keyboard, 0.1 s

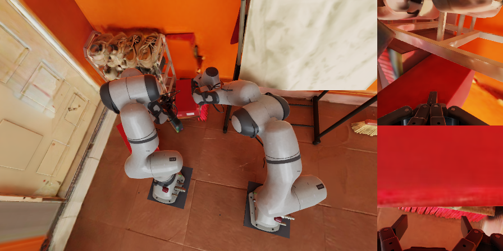R -37 1114 721, -21 96 18, 0 -18 98, 82. L -248 1110 709, 49 50 72, -1 -82 57, 0. Camera 1326, -11 91 41, 99 12 0

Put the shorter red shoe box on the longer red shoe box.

R> w2 L> a1 w2
